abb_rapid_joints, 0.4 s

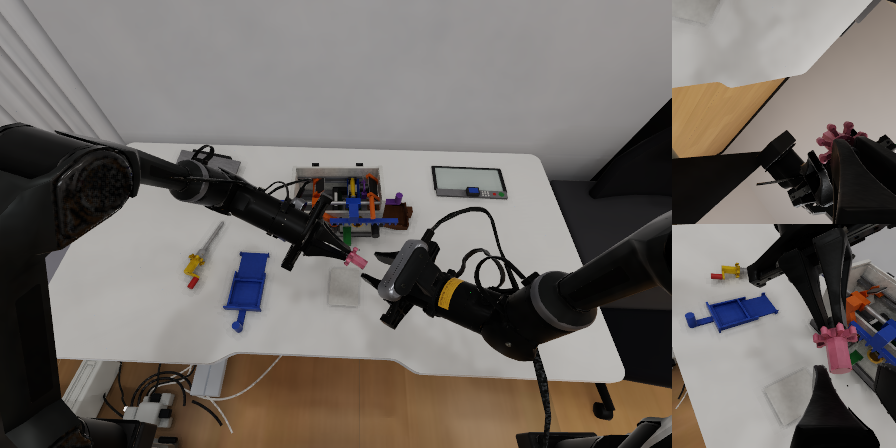R joints 34 108 -18 -19 -58 -15, 259 -60 187, 54 69 -49, 83 -52 18, 35. L joints -18 128 -68 -78 66 8, 294 -4 179, -25 -87 -42, 60 -49 64, 8. Camera 22 -2 684, 54 2 -84, 3 -100 0
T_ROB_R: MoveAbsJ [33.8,107.6,-18.3,-18.6,-58.1,-14.9], vmax, fine, tool0;
T_ROB_R: g_MoveTo 35.5;
T_ROB_L: MoveAbsJ [-17.9,128.1,-67.8,-78.3,66.3,7.7], vmax, fine, tool0;
T_ROB_L: g_MoveTo 7.5;

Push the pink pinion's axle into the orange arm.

T_ROB_R: MoveAbsJ [34.6,109.5,-20.4,-18.0,-57.8,-14.8], vmax, fine, tool0;
T_ROB_R: g_MoveTo 34.4;
T_ROB_L: g_MoveTo 0.0;
